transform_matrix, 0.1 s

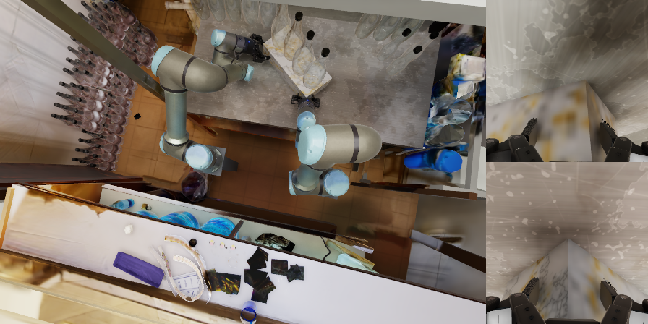R 426 -133 57, 66 1 -75, -2 100 0, 71. L 638 106 55, 24 -76 -61, 96 29 1, 72. Camera -26 -5 1282, 4 11 -99, 19 -98 -10
right matrix: -0.752 -0.025 0.658 0.426 -0.020 1.000 0.015 -0.133 -0.659 -0.002 -0.752 0.057; gripper: 0.071
left matrix: -0.173 0.956 0.236 0.638 0.582 0.292 -0.759 0.106 -0.795 0.006 -0.607 0.055; gripper: 0.072

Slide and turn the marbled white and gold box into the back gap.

right matrix: -0.745 -0.056 0.665 0.434 -0.044 0.998 0.035 -0.138 -0.666 -0.004 -0.746 0.060; gripper: 0.070
left matrix: -0.191 0.951 0.244 0.635 0.577 0.310 -0.755 0.101 -0.794 -0.004 -0.608 0.055; gripper: 0.071
